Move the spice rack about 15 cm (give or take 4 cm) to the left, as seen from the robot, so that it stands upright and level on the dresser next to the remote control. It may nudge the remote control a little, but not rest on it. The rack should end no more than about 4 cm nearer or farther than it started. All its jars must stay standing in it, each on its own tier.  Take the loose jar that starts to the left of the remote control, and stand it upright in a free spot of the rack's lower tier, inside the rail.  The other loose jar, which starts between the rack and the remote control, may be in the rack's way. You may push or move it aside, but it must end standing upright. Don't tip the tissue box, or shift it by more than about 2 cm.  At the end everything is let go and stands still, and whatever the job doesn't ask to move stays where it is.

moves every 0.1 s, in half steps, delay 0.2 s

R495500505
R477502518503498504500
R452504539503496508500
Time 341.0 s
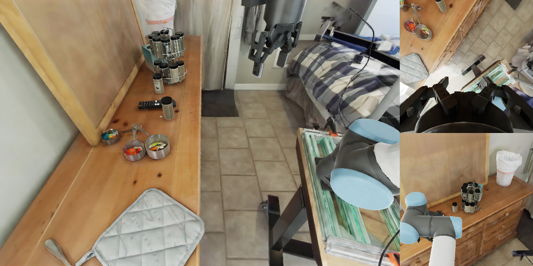C543 R539556368501600501580499560085

R423508562506494511500
R402512580506494513500
R383518597509492517500
R369524614511492518500
R359532627514490520500
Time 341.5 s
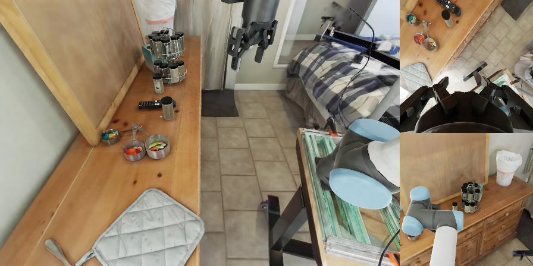C543 R524557380494600505578502562085

R353540637516490522500
R352548643518488521500
R355556646518488521500
R362564645520486521500
R370572644520488521500
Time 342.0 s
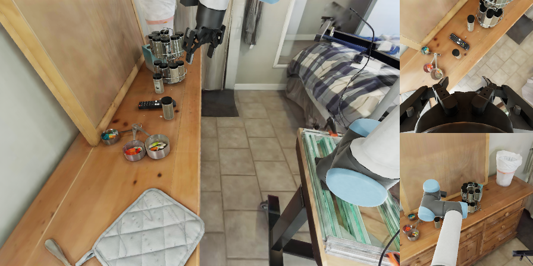C543 R488566413475595517571507570085

R381578638522488521500
R395582632521490519500
R409584619521488517500
R423582606519490515500
R437578592518490513500
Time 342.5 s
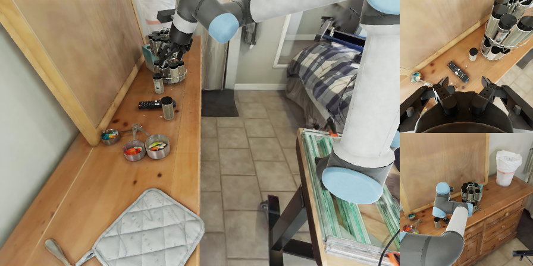C543 R461583444457586529563505577085

R450570577516494511500
R464560561514494508500
R475546543509496507500
R486530527507496503500
R494516511
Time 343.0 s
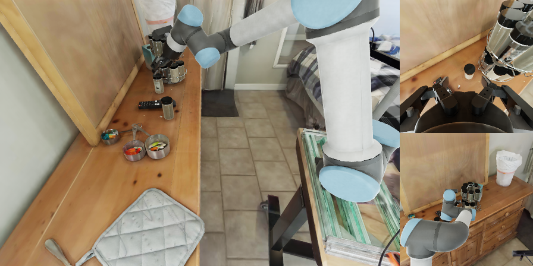C543 R450597460448577537559500581085

R501508504
R502506500
R502506500
R500506500
R502506500
R502504500
hold
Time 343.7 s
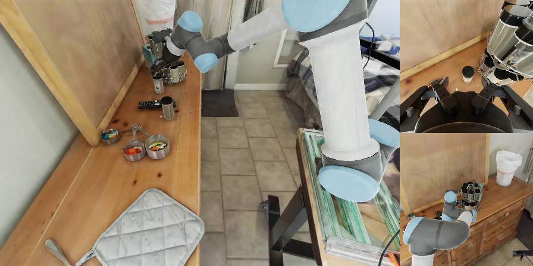C543 R449599462448576538558500582085

hold
hold
R497510507500500500487
R494520513500500500487
R491524518500500500488
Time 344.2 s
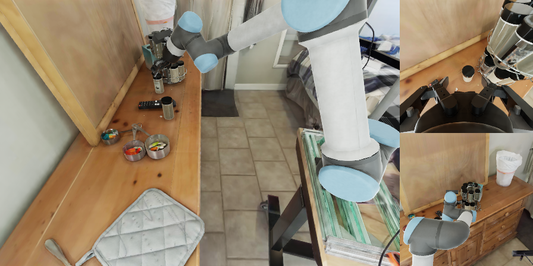C543 R449599462448577537558500582084

R491524518500500500487
R489524518500500500488
R489526518500500500488
R489524516500500500495
R488524514
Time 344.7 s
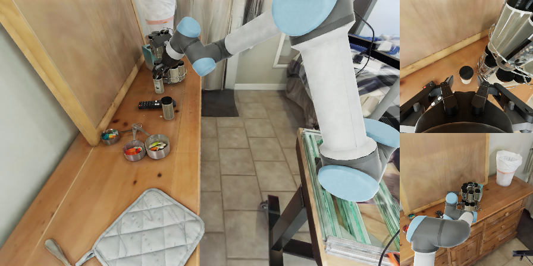C543 R447605466448577537558500582060

R488520512
R488518510
R487516508
R487516508
R491510506
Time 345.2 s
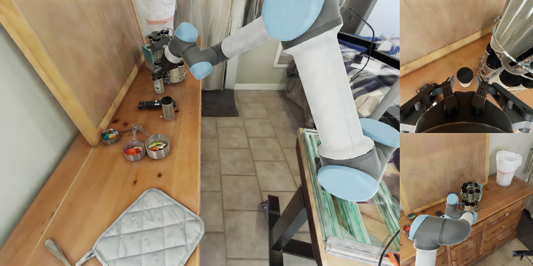C543 R445610468448577537558500582057

R491510506
R490510504
R490512504
R490510504
R492508503
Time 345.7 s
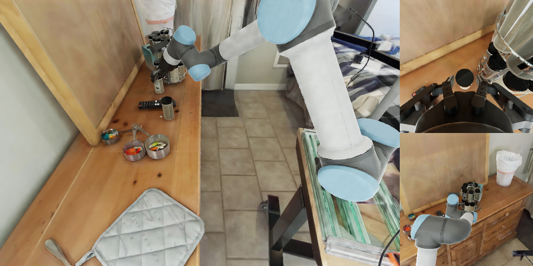C543 R443612470448577537558500582057

R492506503
R496502501
hold
hold
R498500498500500500460
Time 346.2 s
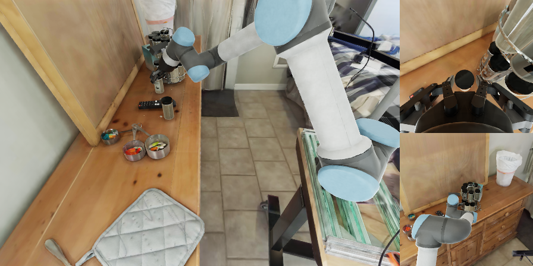C543 R442613470448577537558500582057

R498500498500500500460
R500502498500500500460
R500502500500500500460
R500502500500500500460
R500502500498500500460
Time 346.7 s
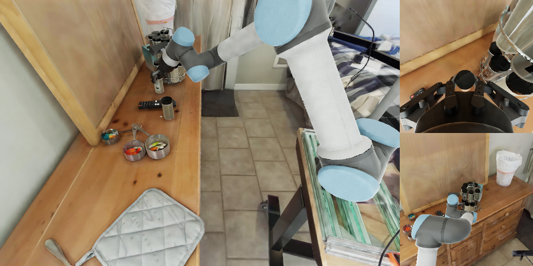C543 R442613470448577537558500582041

hold
hold
hold
hold
R502496500
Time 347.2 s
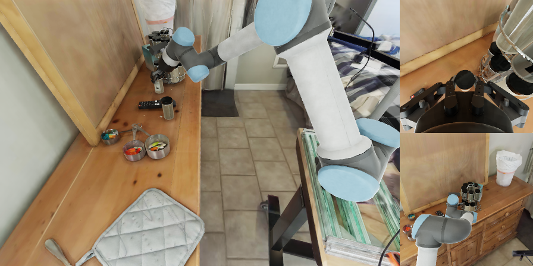C543 R442613470448577537558500582041

R500490498
R500478498
R499468496
R500470498
R498480500
R498486502
R498488500
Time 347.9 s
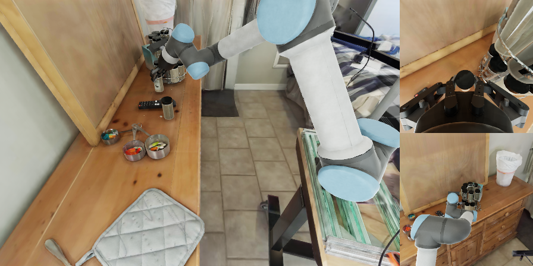C543 R442610469448577536558500582041

R498490500
R498488500
R500490500
R500494500
hold
hold
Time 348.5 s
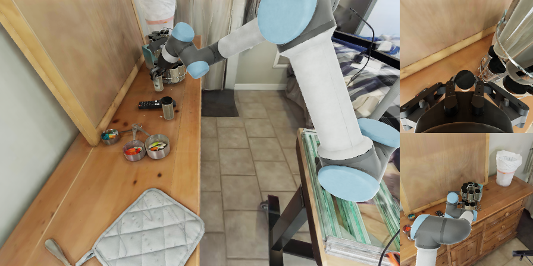C543 R442609469448577537558500582041

hold
R484498501
R447498499
R401500492
R374506485
R379510478
R413512480
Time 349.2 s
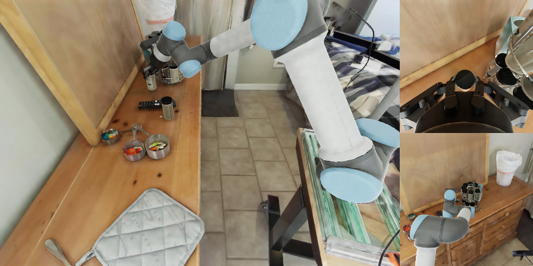C543 R427607469447576537558500582041

R459514487
R489514496
R500512498
R500512500
R500512500
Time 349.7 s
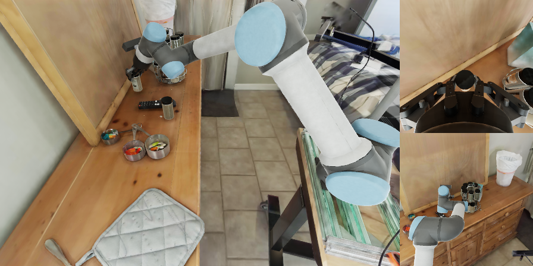C543 R416608466447576537558500582041

R500512500
R500508500
R500504500
hold
hold
hold
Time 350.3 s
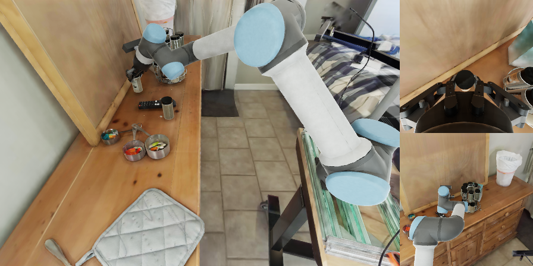C543 R416609466448577537558500582041

R500508500
R500520500
R500526500
R502518500
R502508500
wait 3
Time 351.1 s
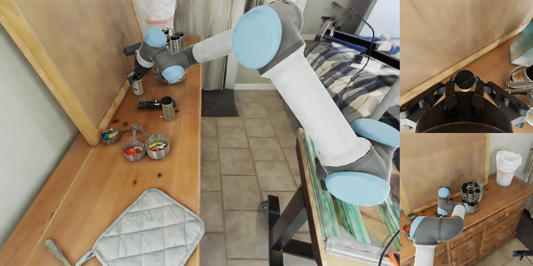C543 R416613466448577537558500582041

R500500500502500500527
R500498500502500500527
R500500500500500500527
R500500500500500500522
R500500500500500500511
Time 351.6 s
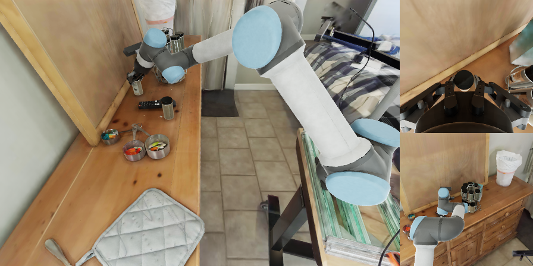C543 R416613466448577537558500582057

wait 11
R500502500
R500504500
R500504500
R500506500
R500506500
R500508500
R500504500
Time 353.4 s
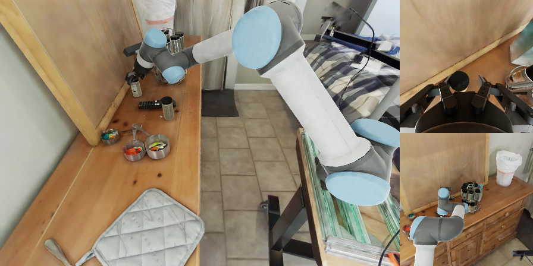C543 R416613466448577537558500582068

hold
hold
hold
R500502500500500500512
R500502500500500500512
R500502500500500500511
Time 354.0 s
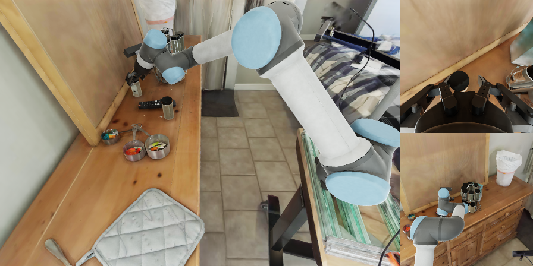C543 R417614466448577537558500582068

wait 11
R498496500500498500500
R496488499499490496500
R494474499499480494500
R493456497499468492500
R493436497499458492500
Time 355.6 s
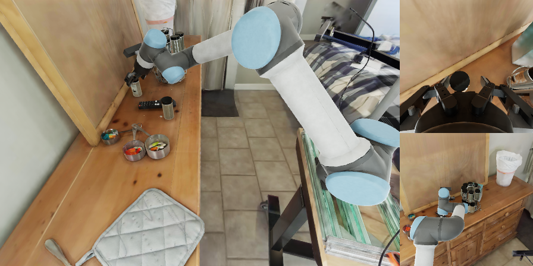C543 R416613466448578534553499585080

R495418493499452492500
R496404490497448494500
R502392486498446498500
R507386483498444502500
R511382480499446506500
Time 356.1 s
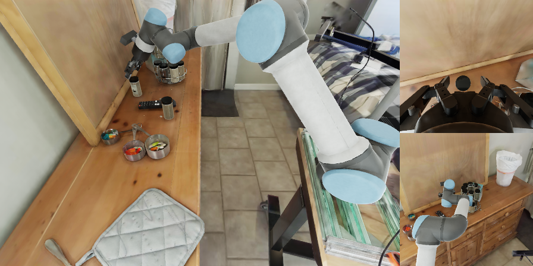C543 R415599463444582511519500598080

R513382480500452510500
R515388479500458512500
R515400481500466512500
R514418485500474510500
R509442490501484506500
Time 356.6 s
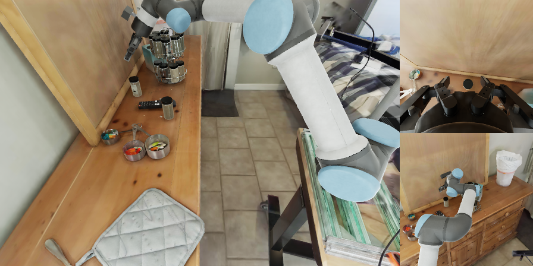C543 R418577459439578488482501598080

R505466495503492504500
R502478500
R502484500
R502484500
R502486500
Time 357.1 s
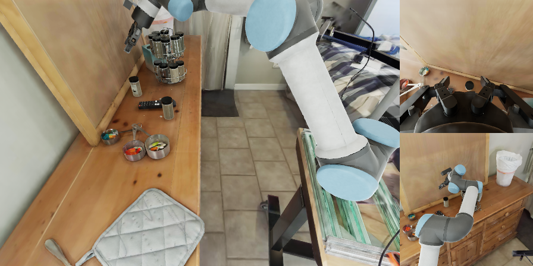C543 R418571458438577484475500597080

R502486500
R502488500
R502492500
R500496500
hold
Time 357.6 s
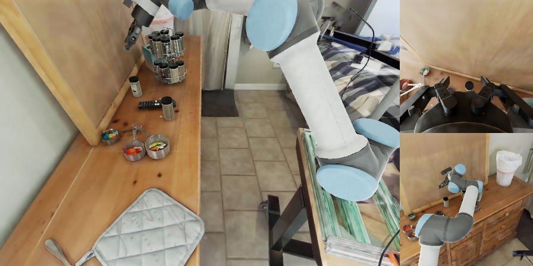C543 R419570457438577484474500597080

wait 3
R512496522
R546484581
R595470650
R637462698
R660462700
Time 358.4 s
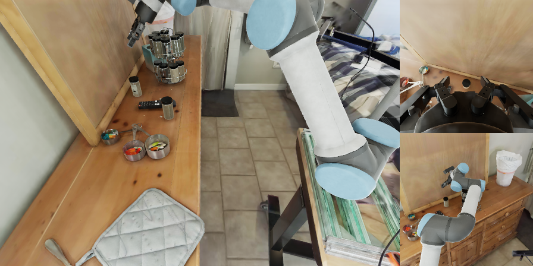C543 R424567466438577484474499597080

R652466669
R610480611
R551496550
R511508514
R498512502
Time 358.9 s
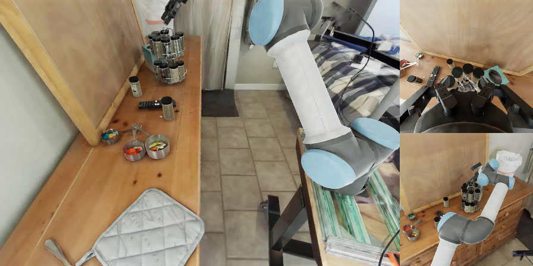C543 R455558502438577484475499597080

R498512502
R498512500
R498510500
R498508500
R500506500
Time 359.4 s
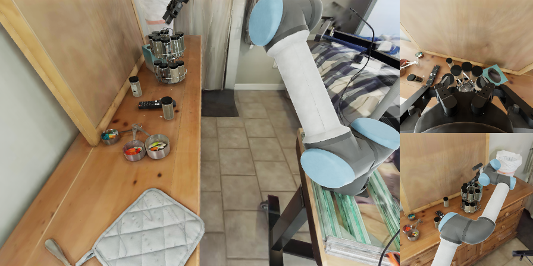C543 R454558502438577484475499597080

hold
hold
hold
hold
R494516499
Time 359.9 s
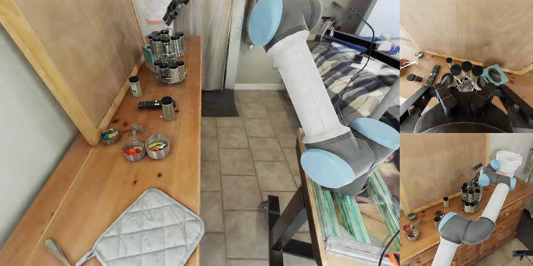C543 R454559503438577484475500597080

R481548497
R477562494
R485540494
R495514497
hold
hold
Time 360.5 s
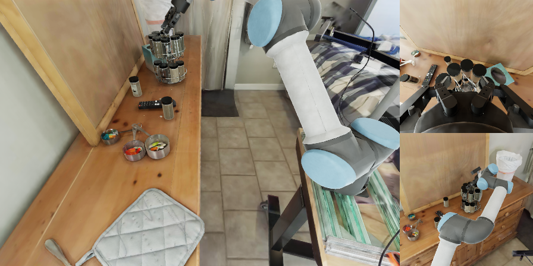C543 R451568502438577484474500597080

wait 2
R500498500500500500460
R500498500500500500460
R500498500500500500460
R500500500498500500460
R502500500500500500460
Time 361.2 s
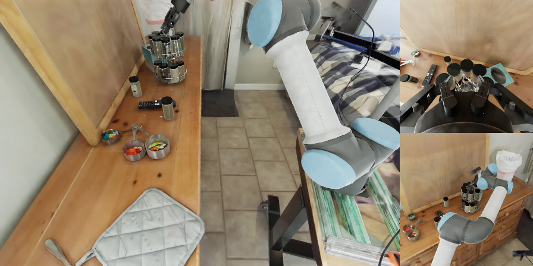C543 R451568502438577484474500597051

R502502502500500500461
R502502502500500500469
R500502500498500500469
R500502500500500500469
hold
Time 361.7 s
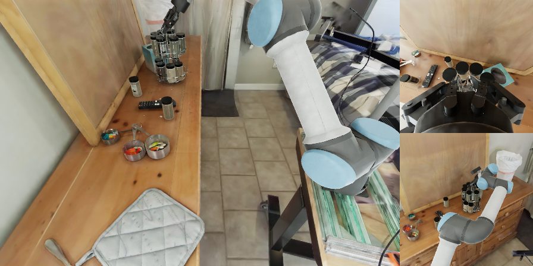C543 R451567502438577484474500597031

hold
hold
hold
R500494500
R500486500
R500474500
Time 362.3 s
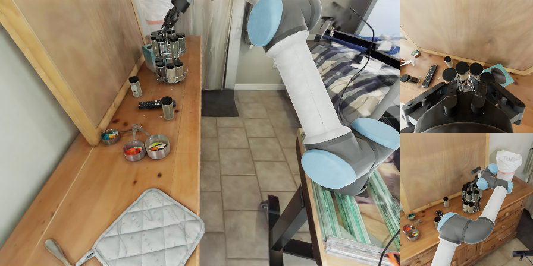C543 R451567502438577484475500597031

R500464500
R498470500
R498480500
R498488500
R498488500
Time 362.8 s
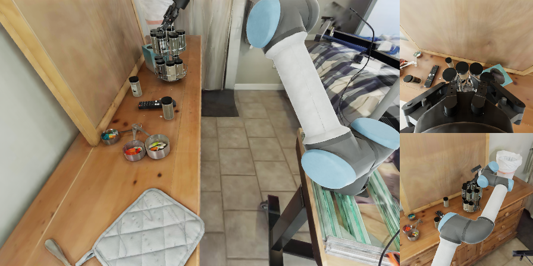C543 R452564502438577483475501597031

R498488500
R498490500
R500490498
R500492498
R500494498
